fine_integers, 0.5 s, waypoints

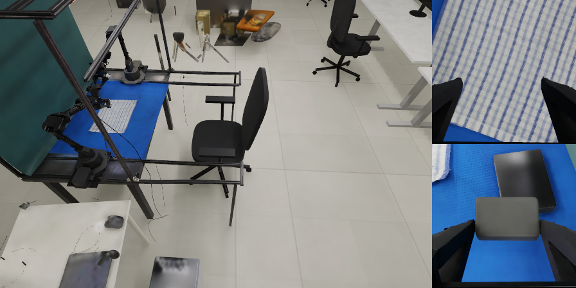R 230 -284 77, 9 85 -53, 99 -10 1, 53. L 10 106 180, 21 -54 -81, -93 -36 0, 66. Camera -878 1291 1326, 4 -62 -78, -100 -7 0
22972,-28363,7672,-16988,-15389,-9553,5280,977,10554,18020,22309,-15240,7160,6564

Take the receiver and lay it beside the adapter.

25061,-31915,4997,-17280,-15105,-9554,4647,979,10561,18010,22314,-15244,7159,6640
